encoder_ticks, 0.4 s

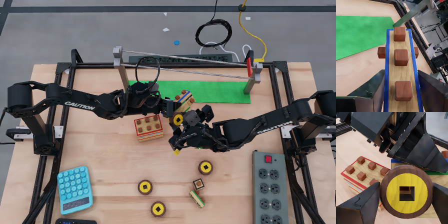R joints 8 99 61 -6 44 34, 56 -19 152, 61 62 -50, 71 -71 -2, 51. L joints 14 100 51 24 -4 -52, 127 -12 135, 28 -86 -43, -51 -51 69, 31. Camera -304 2 1023, 41 1 -91, 0 -100 -1
2134,3170,2740,1982,2543,2437,51,2208,3189,2624,2321,2004,1459,31

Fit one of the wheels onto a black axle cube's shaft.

2125,3187,2737,2009,2539,2424,11,2208,3189,2622,2323,2004,1461,0
